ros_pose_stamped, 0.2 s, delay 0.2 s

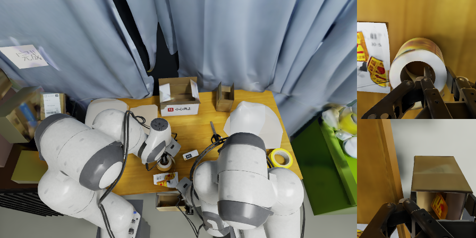R 80 -8 -20, 9 16 -98, -100 0 -9, 67. L 288 111 47, -1 2 -100, 98 18 -1, 25. Camera -120 28 1127, 51 0 -86, 1 -100 0
right_pose: {position: {x: 0.0804, y: -0.0081, z: -0.0204}, orientation: {x: -0.708, y: 0.701, z: 0.024, w: 0.087}}
right_gripper: {position: 0.0665}
left_pose: {position: {x: 0.2882, y: 0.1110, z: 0.0474}, orientation: {x: -0.642, y: -0.767, z: -0.002, w: 0.010}}
left_gripper: {position: 0.0253}

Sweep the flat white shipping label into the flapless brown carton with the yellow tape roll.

right_pose: {position: {x: 0.0773, y: -0.0055, z: -0.0258}, orientation: {x: -0.710, y: 0.698, z: 0.029, w: 0.093}}
right_gripper: {position: 0.0662}
left_pose: {position: {x: 0.2914, y: 0.1079, z: 0.0398}, orientation: {x: -0.642, y: -0.767, z: 0.001, w: 0.000}}
left_gripper: {position: 0.0259}
